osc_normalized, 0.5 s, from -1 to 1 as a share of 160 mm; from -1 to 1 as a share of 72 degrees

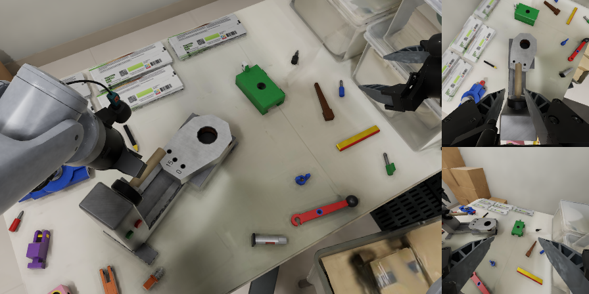R 353 -405 295, 77 30 -56, 37 -93 1, 82. L 437 41 218, 16 -25 -95, -86 -51 -1, 35. Camera 117 23 809, 41 -21 -89, -47 -89 0

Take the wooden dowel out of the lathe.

[0.000, 0.000, 0.000, 0.000, 0.000, 0.000, -0.99, 0.030, -0.084, -0.094, 0.013, 0.011, -0.009, 0.19]
